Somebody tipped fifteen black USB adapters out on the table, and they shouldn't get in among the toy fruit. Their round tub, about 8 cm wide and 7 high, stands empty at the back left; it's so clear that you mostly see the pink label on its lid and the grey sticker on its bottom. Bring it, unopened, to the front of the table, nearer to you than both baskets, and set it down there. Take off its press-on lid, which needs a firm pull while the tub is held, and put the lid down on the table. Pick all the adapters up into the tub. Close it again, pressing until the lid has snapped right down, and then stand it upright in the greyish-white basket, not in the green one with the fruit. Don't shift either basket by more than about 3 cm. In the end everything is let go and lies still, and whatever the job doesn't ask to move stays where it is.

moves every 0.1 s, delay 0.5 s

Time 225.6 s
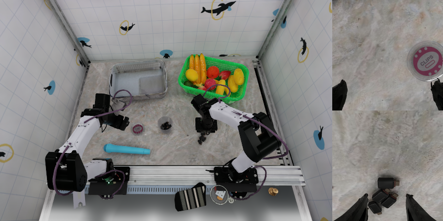C561 R538740349500600499600500495040 L429724360516591538591501458092

R504516495
R504513495
R504511495
R504509495
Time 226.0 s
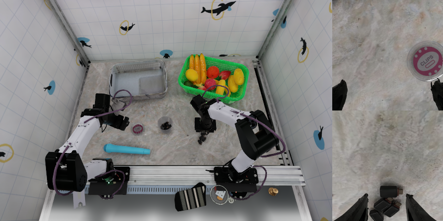C561 R537743350500600500600500495040 L429724360516591538591501458092

R505509494
R505509494
R505509494
R504507495
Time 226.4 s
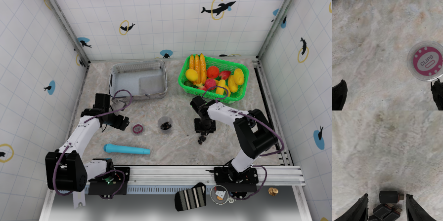C561 R537745350500600500600500495040 L429724360516591538591501458092

R502504498
hold
hold
hold
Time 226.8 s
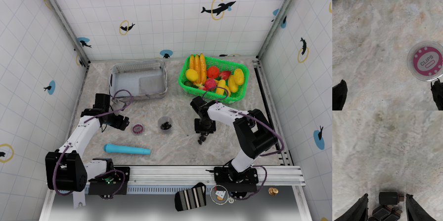C561 R538746349500600500600500495040 L429724360516591538591501458092

hold
hold
R500500499500500500466
R500500499500500500466
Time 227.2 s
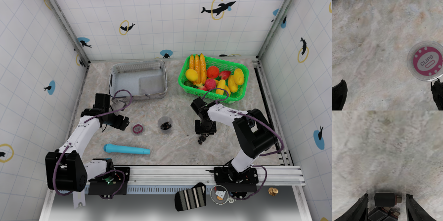C561 R538747349500600499600500495040 L429724360516591538591501458092

R500500500500500500479
R500499500500500500479
R500499500500500500479
R500480500
R500461500
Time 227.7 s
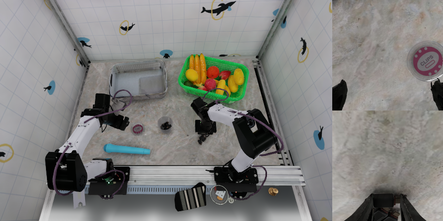C561 R538747349500600499600500495028 L429724360516591538591501458092

R494436501500504500490
R488417503501508501490
R467428502500512500490
R451450496497513498490
R436476492494514497490
R432494495493516496490
R430499500494518496490
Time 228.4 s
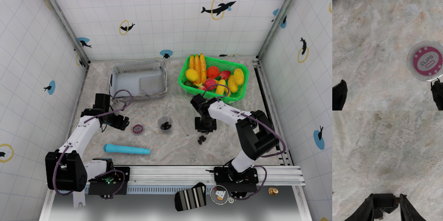C561 R537738351499600500600501493028 L429724360516591538591501458092

R428496503497519498490
R432499503498519498490
R440505501497518498490
R466519496497518497490
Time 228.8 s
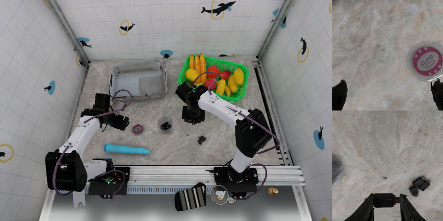C561 R518723355498600503599503485028 L429724360516591538591501458092

R487530492496517496490
R500529490497513497490
R497526495499508499490
R494518497500504500490
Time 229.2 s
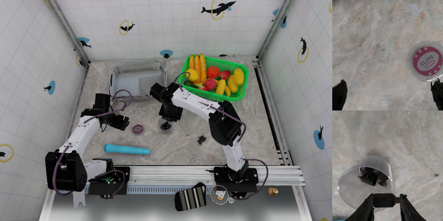C561 R493725359498600502596503471028 L429724360516591538591501458092

R492510498
R493504498
R495503496
R496503495
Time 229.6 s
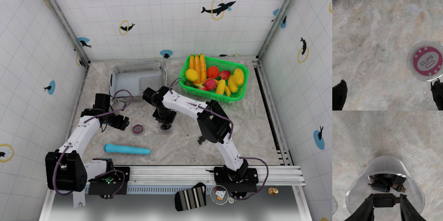C561 R489734358502600499590498457028 L429724360516591538591501458092

R496503496
R497503495
R497503496
R498501498
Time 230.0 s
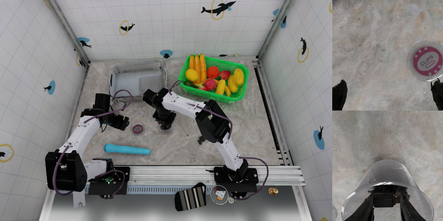C561 R488736359501600500589499455028 L429724360516591538591501458092

hold
hold
hold
R500499501500500501514
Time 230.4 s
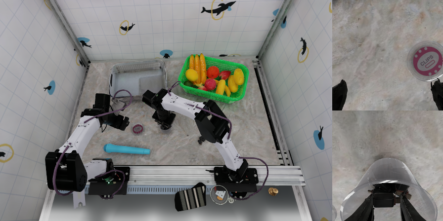C561 R488737358501600499589498455028 L429724360516591538591501458092

R500499501500500501509
R500499501500500501507
hold
hold
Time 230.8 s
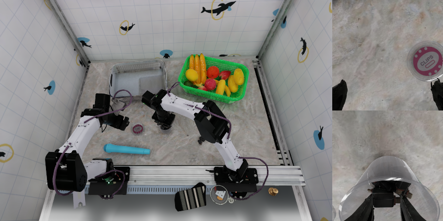C561 R487737358502600499589498455028 L429724360516591538591501458092

hold
hold
R501480500
R501460499
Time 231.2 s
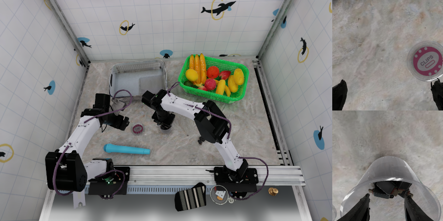C561 R487737358501600499589499455037 L429724360516591538591501458092

R515448493500505500500
R532444485499509500500
R559462471498513498500
R576476464498516498500
R581491464499518499511
R572500471502518502511
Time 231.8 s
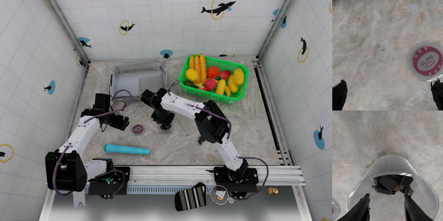C561 R486733359500600500589500455037 L429724360516591538591501458092

R564507476504517504506
R560510479505517505500
R542521487505517505500
R525530495505517505500
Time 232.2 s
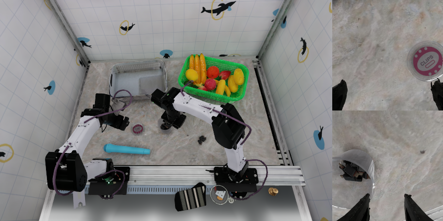C561 R504725349504600497584495446039 L429724360516591538591501458092

R506530503505511504500
R497524508505507504500
R492510511505504505500
R494504509504503504500
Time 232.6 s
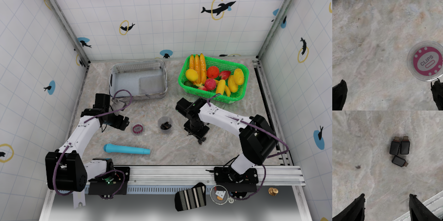C561 R529730338505600495573493432047 L429724360516591538591501458092

R497501505502503502500
R499500503
R501499502
hold
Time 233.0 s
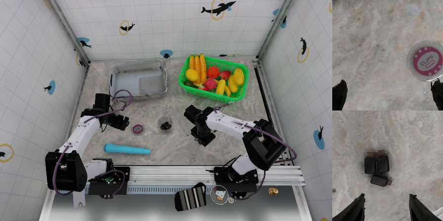C561 R534739336503600497566496425047 L429724360516591538591501458092

hold
hold
hold
hold
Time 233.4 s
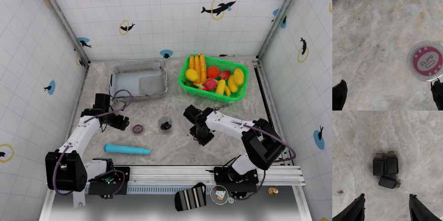C561 R533740337501600499565499424047 L429724360516591538591501458092

R501507499
R502514497500499500500
R501516497
R499513500
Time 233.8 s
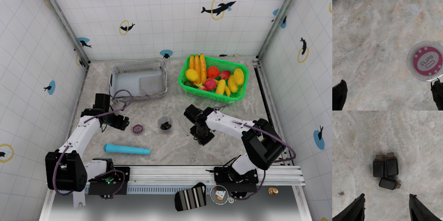C561 R533740338501600499564499423047 L429724360516591538591501458092

R497509502
R497508502
R498508501
R498509501
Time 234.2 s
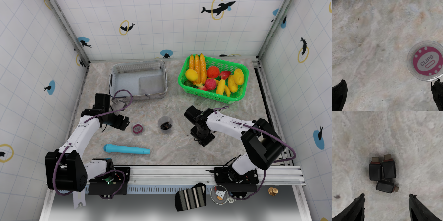C561 R534742337501600499564498423047 L429724360516591538591501458092

R499507500
R499504500
R499502500
hold
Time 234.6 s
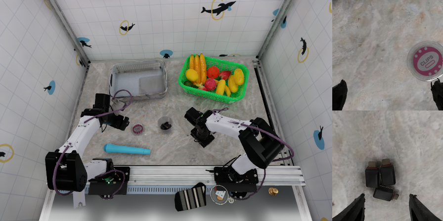C561 R534745337501600499564499423047 L429724360516591538591501458092

hold
hold
hold
hold
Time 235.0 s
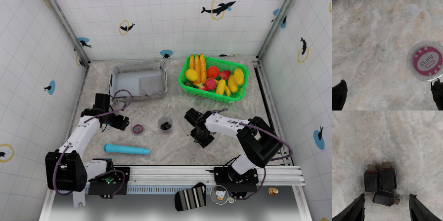C561 R534746337501600499564499423047 L429724360516591538591501458092

hold
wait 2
R500500500500499500460
R500500500500500500460
R500500500500500500478
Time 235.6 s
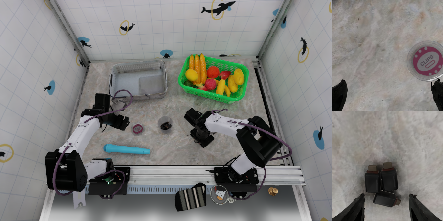C561 R534747337501600499564499423047 L429724360516591538591501458092

R500500500500499500478
R500500500500500500478
R500478500
R500456499
R491431504500491500490
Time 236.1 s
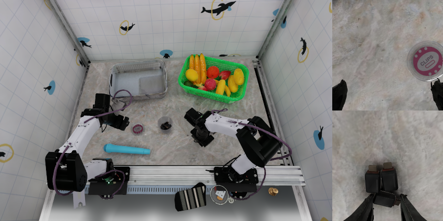C561 R534747337501600499564499423028 L429724360516591538591501458092

R482414508501482501490
R463433513499475499490
R449460512496470496490
R438488515494469493490
R433499519495469493490
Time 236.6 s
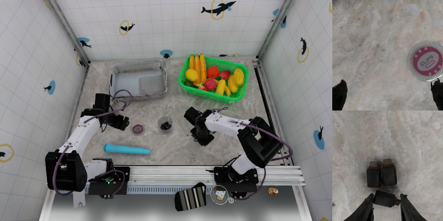C561 R533742338501600499564499423028 L429724360516591538591501458092

R431499523497469496490
R430498525498469498490
R454512514498469497490
R479528502498468496490
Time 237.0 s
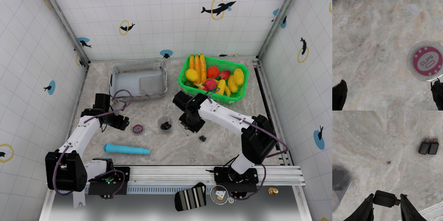C561 R516723347496600504580505440029 L429724360516591538591501458092

R500531492497476495490
R500528494498485498490
R495518498500491501490
R494510500501495501490
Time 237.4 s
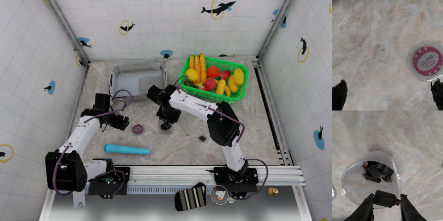C561 R491726358498600502594503465029 L429724360516591538591501458092

R493504500501496502490
R494502500501497501490
R495502499
R496502498
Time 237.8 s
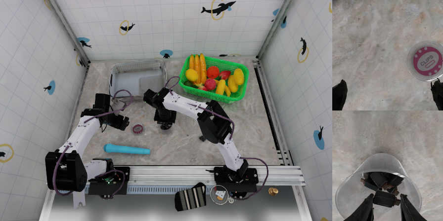C561 R490735357502600499599498486029 L429724360516591538591501458092

R496502498
R497502498
R498501499
hold
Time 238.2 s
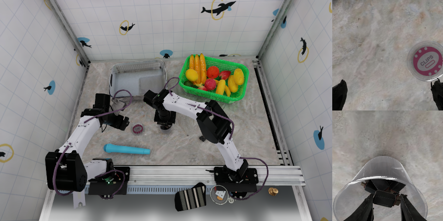C561 R489736358501600499599499487029 L429724360516591538591501458092

hold
hold
R500499501500500500514
R500499501500500500509
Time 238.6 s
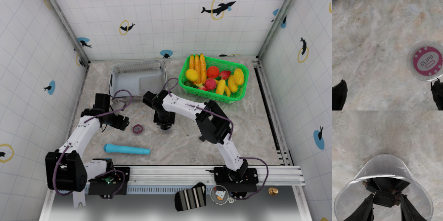C561 R488737357501600499599499489029 L429724360516591538591501458092

R500499501500500500507
hold
hold
hold
hold
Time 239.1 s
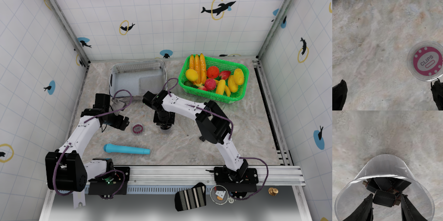C561 R488737357501600499599499489039 L429724360516591538591501458092

R500480501
R500460501
R517451495500492500500
R538452486498483498500
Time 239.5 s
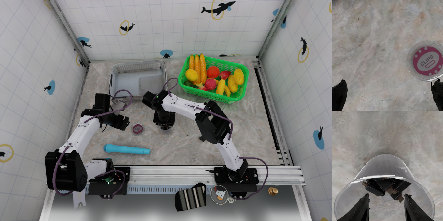C561 R488737357501600499599499489037 L429724360516591538591501458092

R567471476497476496500
R583481473498473497500
R589493475499472499508
R579500481501470502508
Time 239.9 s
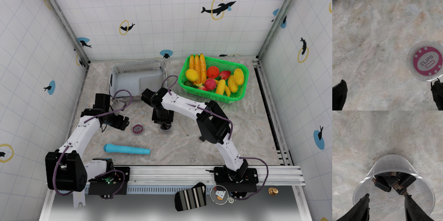C561 R486731359498600502600502490037 L429724360516591538591501458092

R569509485503468505505
R566514486504467505500
R547524492504466506500
R529533498504466505500
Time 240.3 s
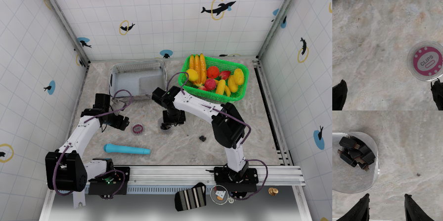C561 R505725351503600497599497512039 L429724360516591538591501458092

R509532504505474505500
R501526506505484505500
R498514509505492505500
R499507508504497504500
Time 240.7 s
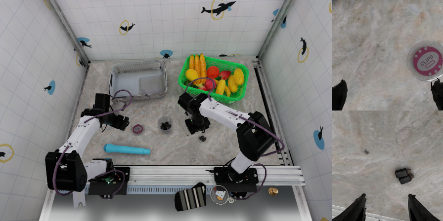C561 R530729343504600495592498538045 L429724360516591538591501458092

R501504504502499502500
R502503501
R503503500
R504503499
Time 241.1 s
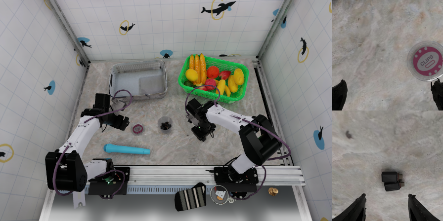C561 R535739342502600497579500561045 L429724360516591538591501458092

R503503499
R502501499
hold
hold
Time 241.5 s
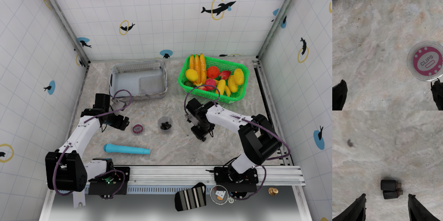C561 R534739343501600499578500562045 L429724360516591538591501458092

hold
hold
hold
hold
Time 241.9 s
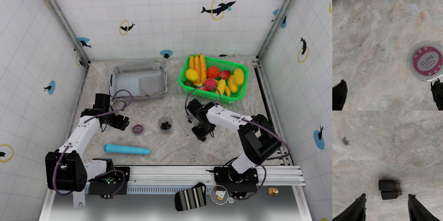C561 R535740343501600499579500562045 L429724360516591538591501458092

hold
R500506501501491501500
R500513503501482501500
R501514502501483500500
R499512503501488500500
R498511503500494500500
R499512502499497500500
R500513500
R501514499
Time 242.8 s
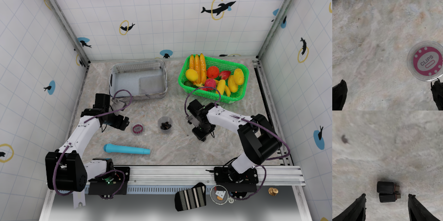C561 R535742343500600499574500568045 L429724360516591538591501458092

R500511499
R500509499
R500507499
R500507498
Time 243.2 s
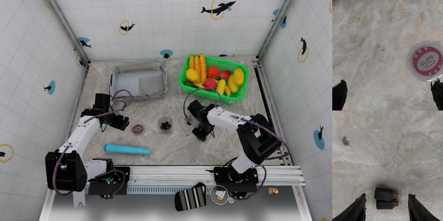C561 R535744344499600501569500572045 L429724360516591538591501458092

R501507498
R501507498
R501506498
R500503498
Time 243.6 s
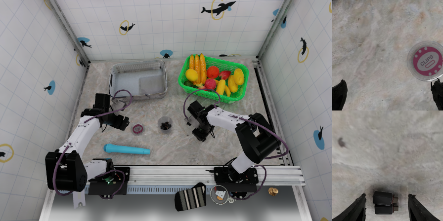C561 R535745344499600501569500573045 L429724360516591538591501458092

R500501499
hold
hold
R500500500500500500461
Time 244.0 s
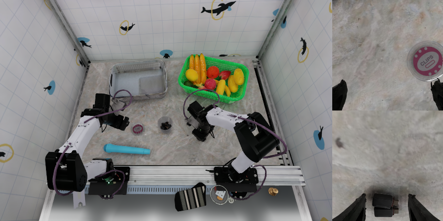C561 R535746344500600500569500573045 L429724360516591538591501458092

R500500500500500500461
R500500500500500500478
R500500500500500500478
R500500499500500500478
R500478500
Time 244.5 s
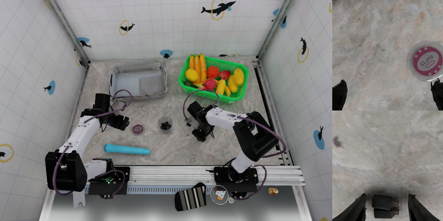C561 R535747344500600500568500573036 L429724360516591538591501458092

R500456500
R490431502500491500490
R481413505501482500490
R460431507500474499490
R444457503497470496490
R433486503494469494490
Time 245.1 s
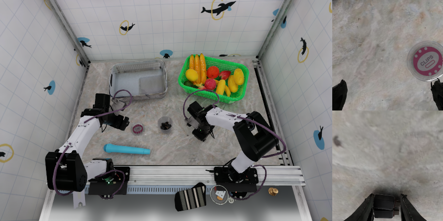C561 R535746343500600499568500573028 L429724360516591538591501458092

R429499508494470493490
R428500512497471495490
R426497514499470497490
R451511506499470497490
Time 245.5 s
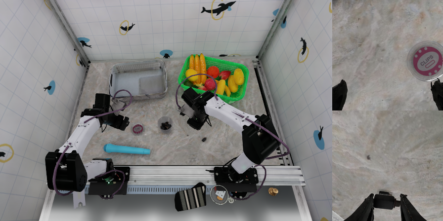C561 R524724351495600506556498583028 L429724360516591538591501458092

R477526498498469496490
R500531492497478495490
R500529496499486497490
R497519499500492500490
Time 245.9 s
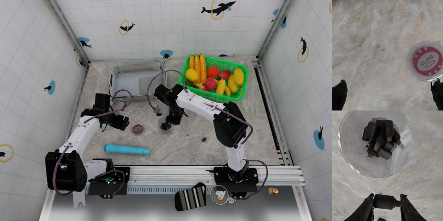C561 R494725358497600502524499597028 L429724360516591538591501458092

R495510500501496501490
R495504500501497501490
R496502500
R497501499
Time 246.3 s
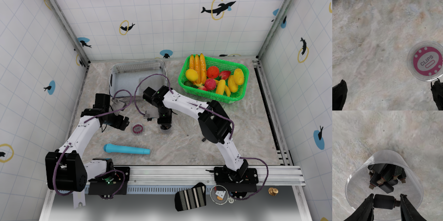C561 R489732357501600499502501600028 L429724360516591538591501458092

R497501498
R498501498
R498501498
R498501498
